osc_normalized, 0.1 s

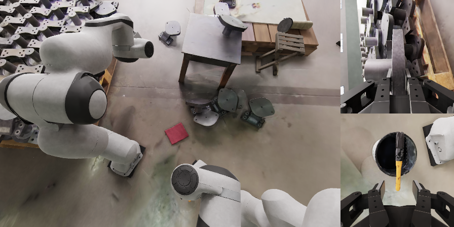R -19 -40 278, -11 -29 -95, -32 -90 31, 47. L 510 674 331, 19 89 -42, -4 -42 -91, 19. Camera 34 100 960, 31 14 -94, 40 -92 0

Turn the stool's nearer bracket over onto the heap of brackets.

[0.000, 0.000, 0.000, 0.000, 0.000, 0.000, -0.10, 0.009, 0.005, -0.006, 0.009, -0.005, -0.006, 1.00]
